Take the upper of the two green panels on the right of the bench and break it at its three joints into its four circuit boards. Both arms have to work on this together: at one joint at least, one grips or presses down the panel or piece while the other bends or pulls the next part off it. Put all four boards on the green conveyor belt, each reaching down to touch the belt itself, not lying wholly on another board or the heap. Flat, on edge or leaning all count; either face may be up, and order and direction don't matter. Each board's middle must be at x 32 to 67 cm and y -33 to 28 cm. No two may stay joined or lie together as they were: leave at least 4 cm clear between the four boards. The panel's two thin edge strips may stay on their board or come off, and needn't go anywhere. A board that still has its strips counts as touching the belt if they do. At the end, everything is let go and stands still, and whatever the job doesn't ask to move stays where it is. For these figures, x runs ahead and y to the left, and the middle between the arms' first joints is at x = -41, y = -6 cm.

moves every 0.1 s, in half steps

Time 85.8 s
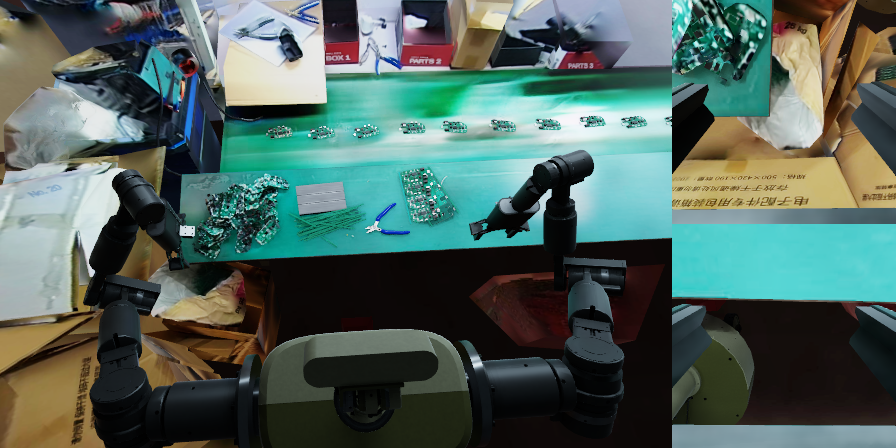C567 R610779360501600501600499507079e636742319 L400769346501600495512494401079e370729308

R496500502500496500500e498498502
R486502507498486502500e494494506
R469504516498472502500e487488513
R454504525498460502500e481484519
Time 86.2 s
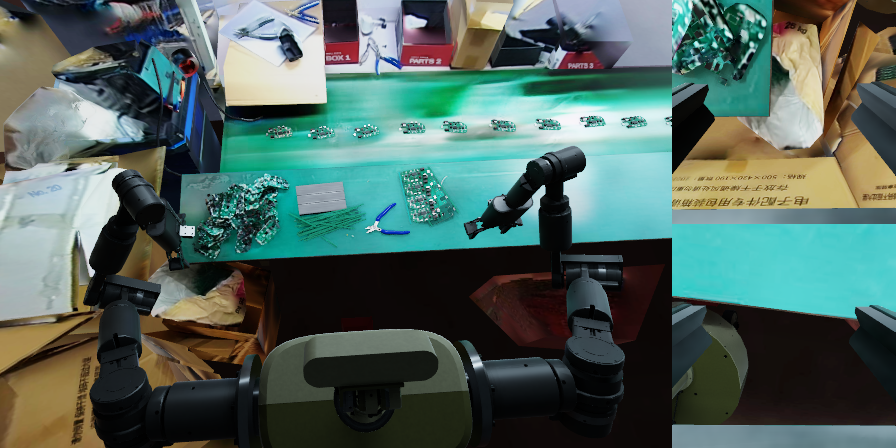C567 R605780363499600500598501522079e634740321 L400769346501600495512494401079e370729308

R444506531498452502500e474478525
R438506534500446502500e472474526
R434508536500440500500e470470528
R436510536500438498500e468464530
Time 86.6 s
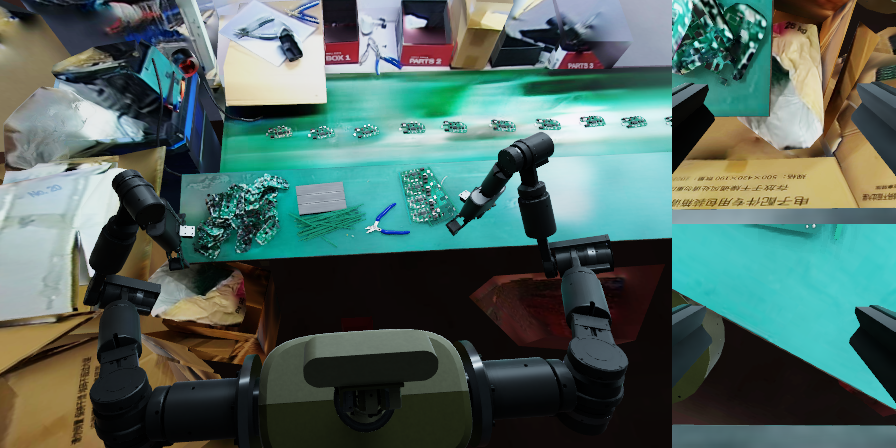C567 R591782371499600500579501561079e628734327 L400769346501600495512494401079e370729308

R440510536500438496500e468462528
R448510535500440494500e468460528
R456508535502444492500e470460524
R466508532503450490500e473462520
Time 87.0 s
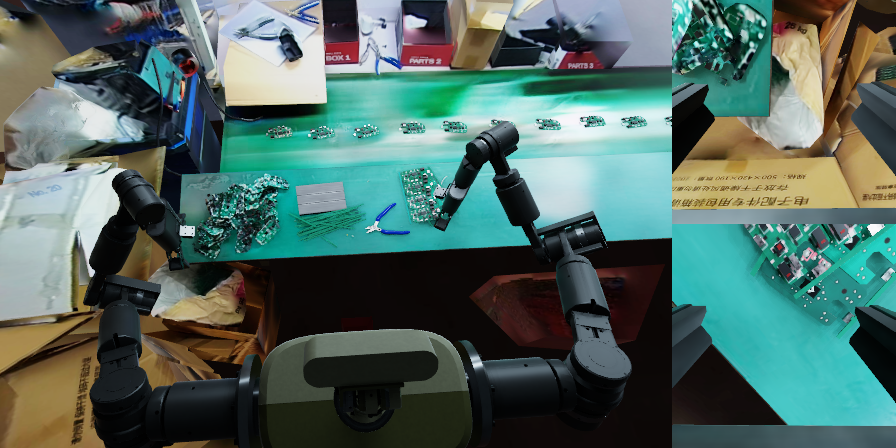C567 R580784379504600502545496589079e621726332 L400769346501600495512494401079e370729308

R476508529501456490500e477466517
R484506527500464492500e481470513
R493502520502474494500e487478509
R497500510500486496500e494488506
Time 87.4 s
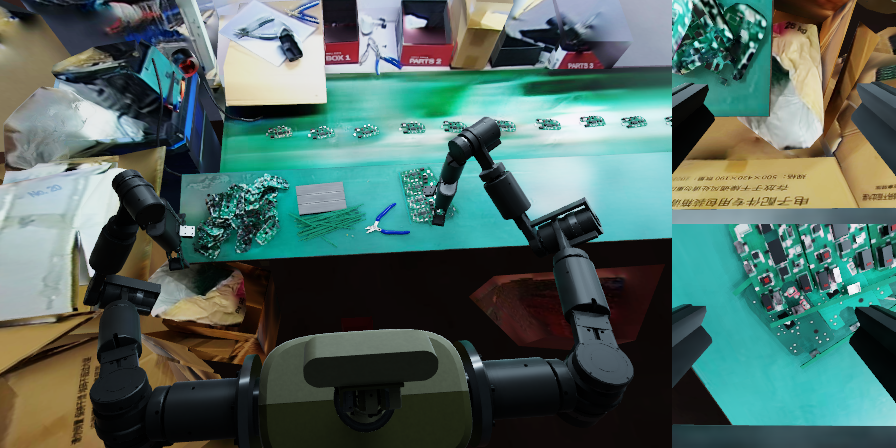C567 R576785385509599505522493597079e617721335 L400769346501600495512494401079e370729308

Re498494502
hold
R504502496
R504502496
R502500496
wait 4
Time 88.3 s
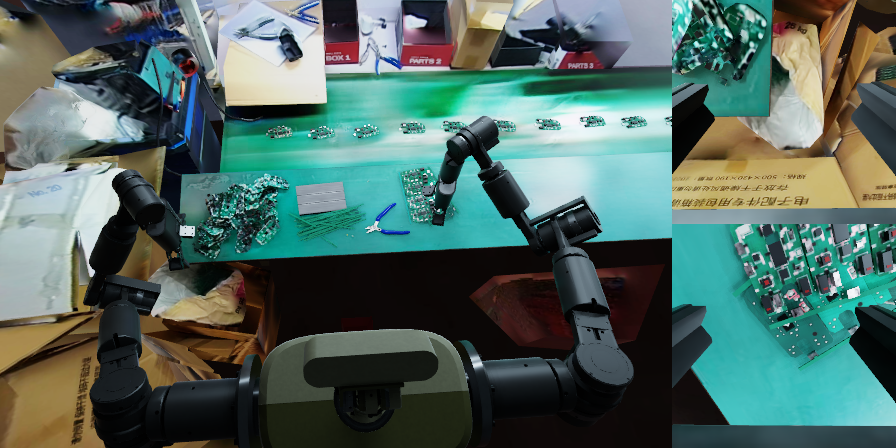C567 R576785385509599504521494598079e617720335 L400769346501600495512494401079e370729308

R502506500500500498472
R504510502500500498472
R504512500502500498480
R504510500
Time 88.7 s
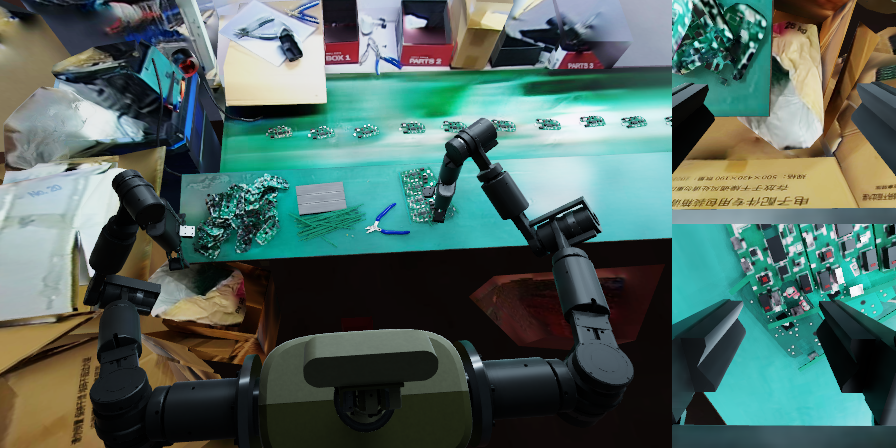C567 R577787385511599505521493598047e617721335 L400769346501600495512494401079e370729308

R504508500500500498506
R504508500
R502508500
R502506502
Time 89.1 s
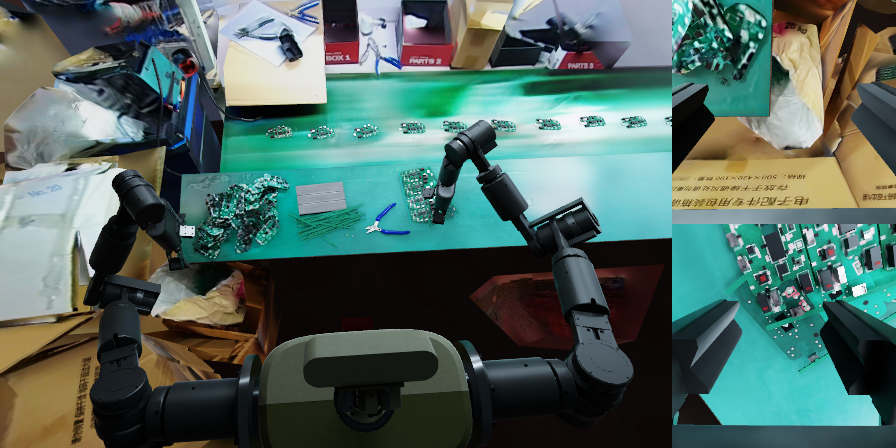C567 R577788385511599505520492598050e617722335 L400769346501600495512494401079e370729308

R502506502500500498500
R502506500
R502504500
R502504500
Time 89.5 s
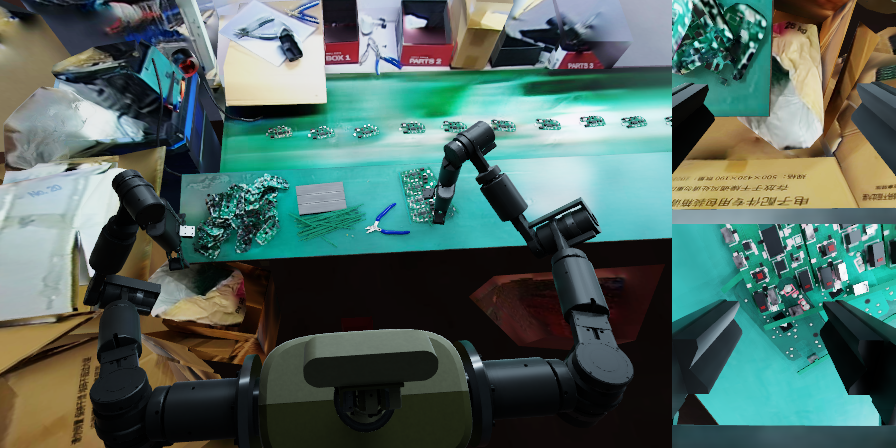C567 R578789385512599505520492598050e617722334 L400769346501600495512494401079e370729308

R500504500
R500504500500500498500
R502504500
R502504500
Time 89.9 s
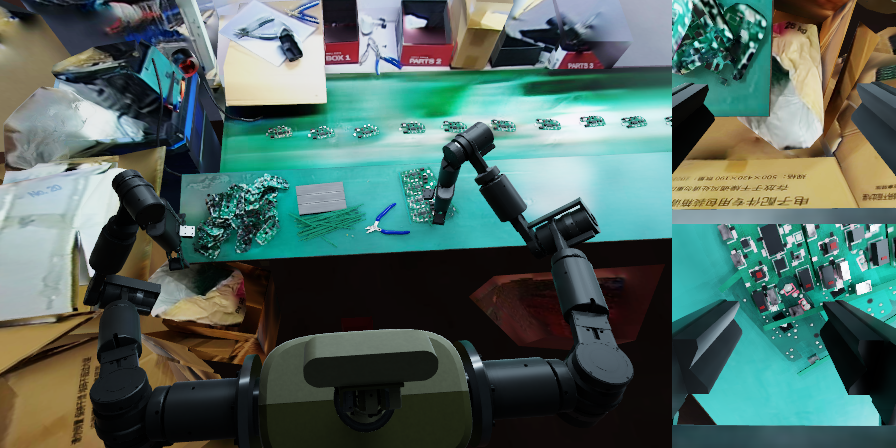C567 R578790385513599505520492598050e617722334 L400769346501600495512494401079e370729308

R502506500
R502506500
R502504500500500498500
R502504500
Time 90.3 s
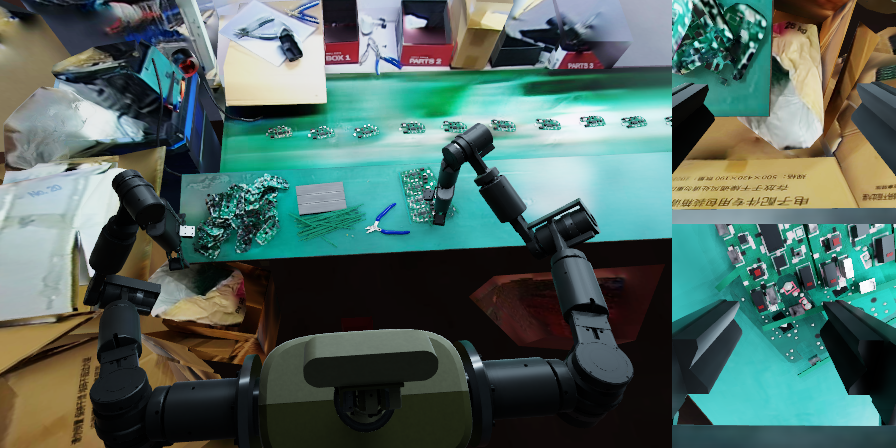C567 R579791385514599505520492598050e617723334 L400769346501600495512494401079e370729308

R502504502
hold
hold
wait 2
R500504500
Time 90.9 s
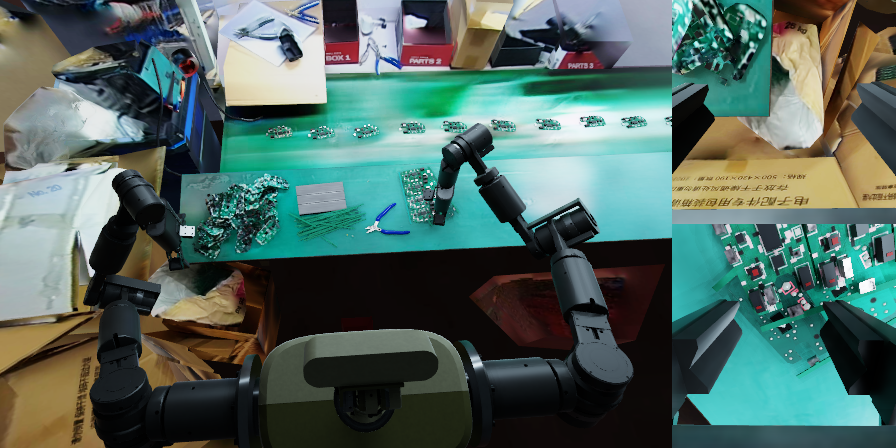C567 R579792385514599505520492598050e617723334 L400769346501600495512494401079e370729308

R500508498
R500508498502498502500
R500508500
R500506500500500502494
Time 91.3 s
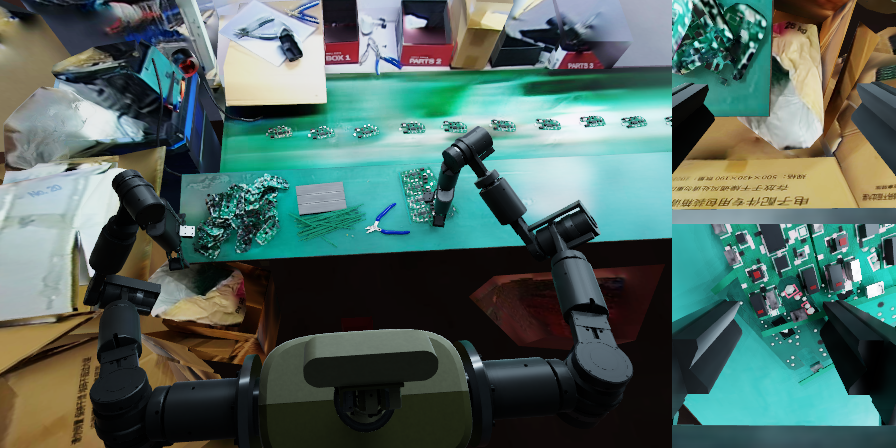C567 R579794385513599506520491598050e618724333 L400769346501600495512494401079e370729308

R500502500500500500494
R500500500500500500489
R498500500500500500489
R500500500500500500489
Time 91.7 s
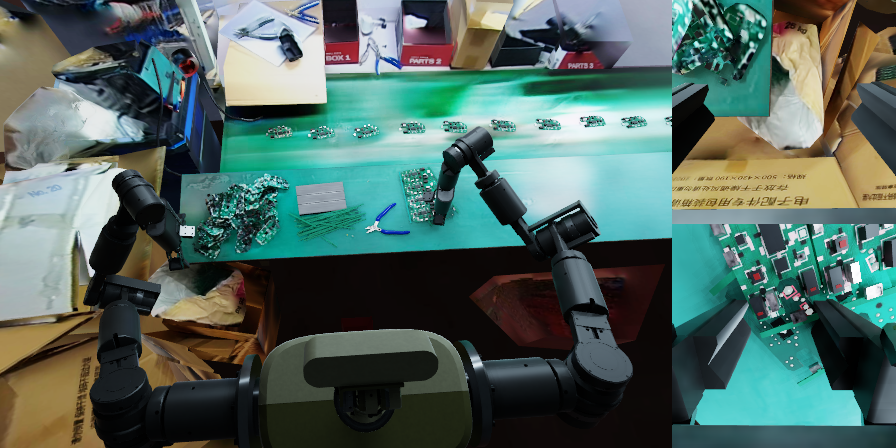C567 R579793385513599506520491598039e618724333 L400769346501600495512494401079e370729308

R500500500500500500489
R500500500500500500494
R500500500500500500494
R496486500500500500494
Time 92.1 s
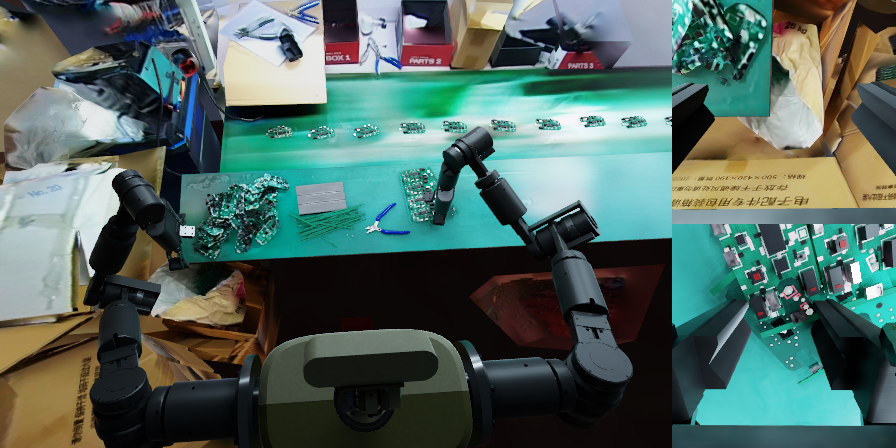C567 R579793385513599506520491598039e617724334 L400769346501600495512494401079e370729308

R492474500500500500504
R484468505
R477468513
R477474515504488508500
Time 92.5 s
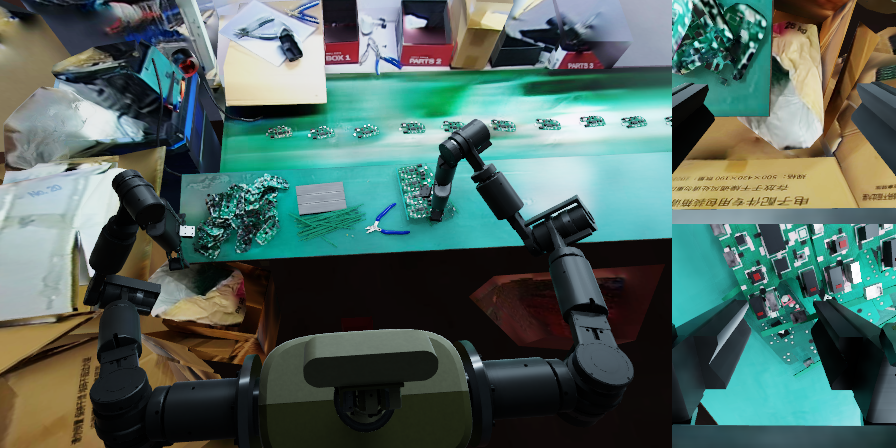C567 R575787386512599507517491598039e615721335 L400769346501600495512494401079e370729308

R479480515507474516500
R477478519507472518500
R471476522507472516500
R466474526507472516500
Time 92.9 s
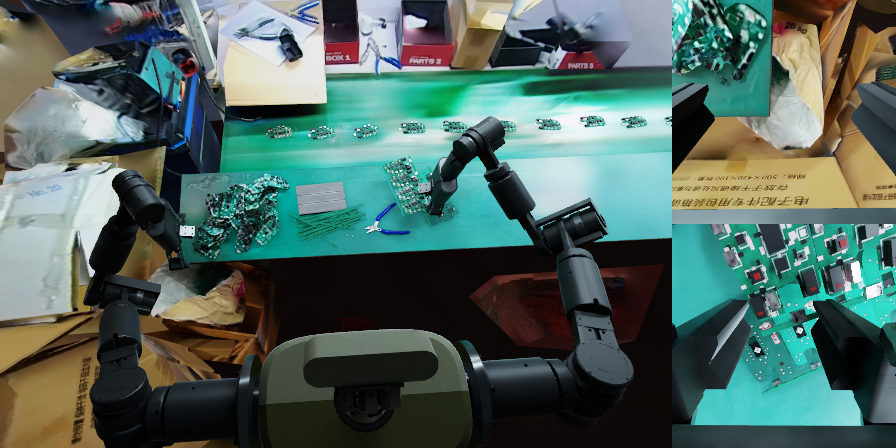C567 R569783390497599512497487599039e620720335 L400769346501600495512494401079e370729308

R464472526507472518500
R464470526507474518500
R464472526507474518500
R464472526507472518500
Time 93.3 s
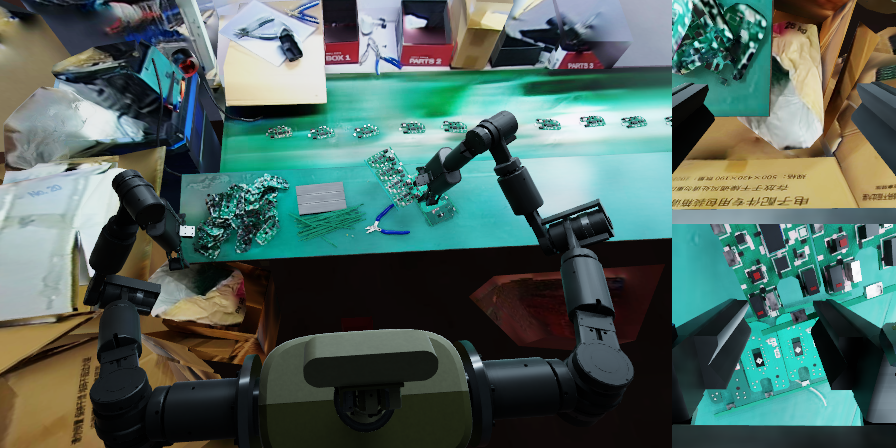C567 R561776396480597515477480595039e622719335 L400769346501600495512494401079e370729308

R464472526507472518500
R464472526507472518500
R464472524507474516500
R463470524507474516500
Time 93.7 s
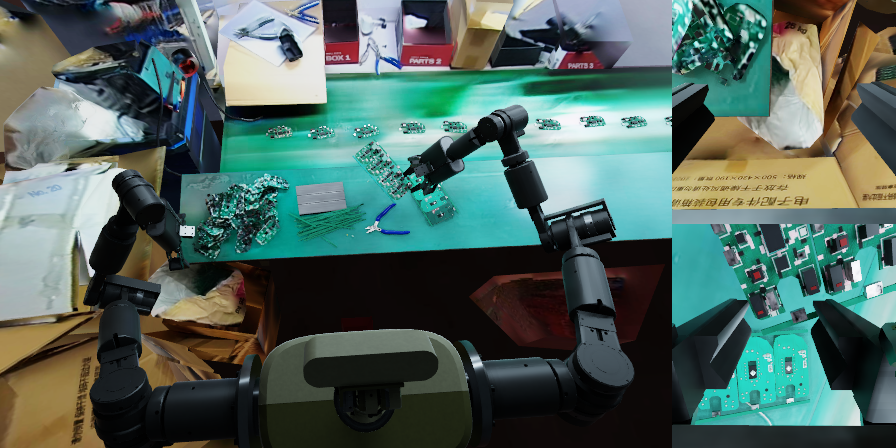C567 R553771401464592514460471587039e621717336 L400769346501600495512494401079e370729308

R463470524507472518500
R462472526507472518500
R462472526505472518500
R467472522505476516500
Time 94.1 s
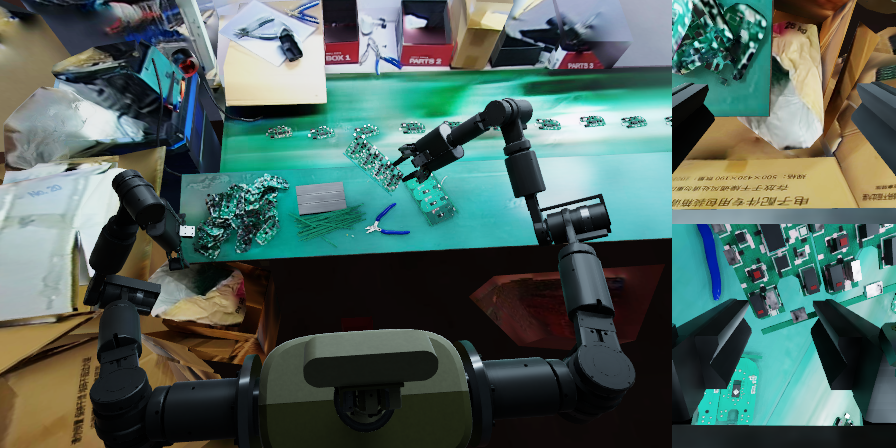C567 R546765407450586509446461575039e616712338 L400769346501600495512494401079e370729308

R471476518505480514500
R481486511502488508500
R496494504
hold
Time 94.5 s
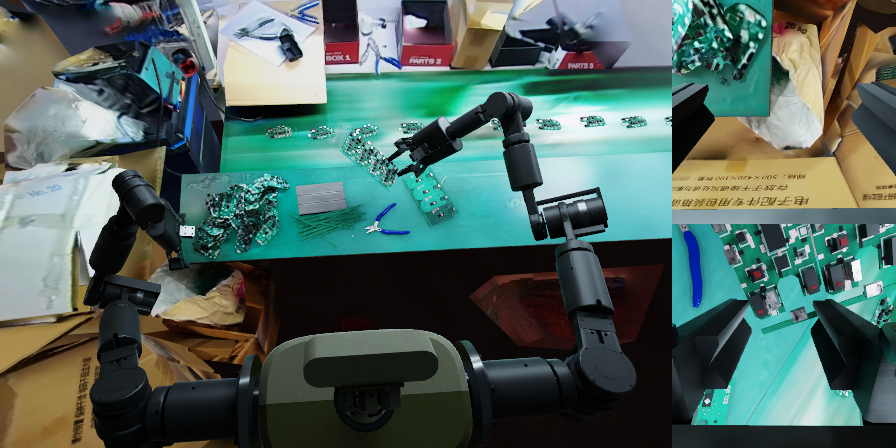C567 R542762408445583506443457570039e612708339 L400769346501600495512494401079e370729309

hold
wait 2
L508500504500502498500e502500502
L527500520502508492500e508498506
L552498537507516486500e515496513
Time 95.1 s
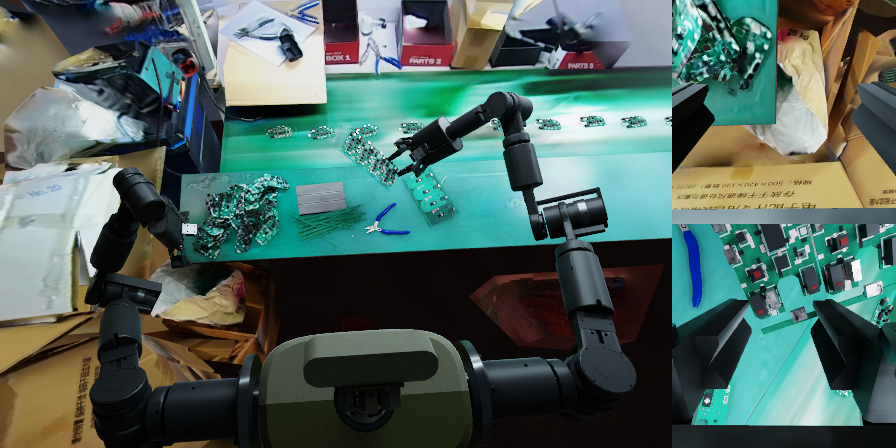C567 R543762409445583506443457570039e612708339 L404769349505600496507495400079e371729310

L579492555511524481500e525492520
L600488570515530477500e532490526
L617480579520536473500e538486528
L631472588524540471500e544482533
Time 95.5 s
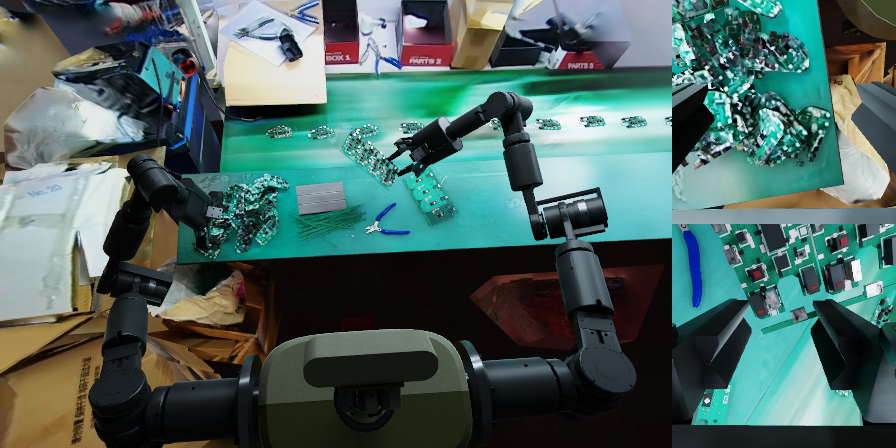C567 R543762409445583506443457570039e612708339 L427766364524597505482509402079e378726315

L641462593528540472500e548478533
L647450595532540472500e552474533
L649440593536540474500e554472533
L645434589537540476500e554470529
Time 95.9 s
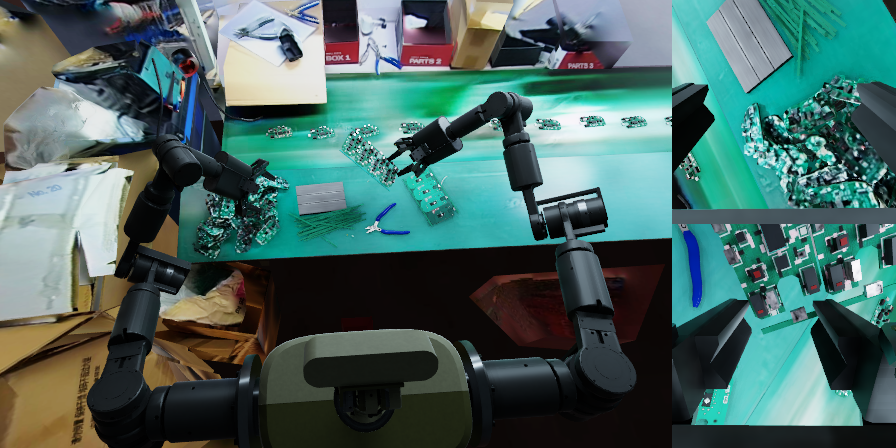C567 R543762409445583506443457570039e612708339 L458755385546587517457539418079e389721322

L639430585539538480500e554468527
L632428578541534482500e553468523
L616428569541528484500e547472519
L603432560537524488500e543472515
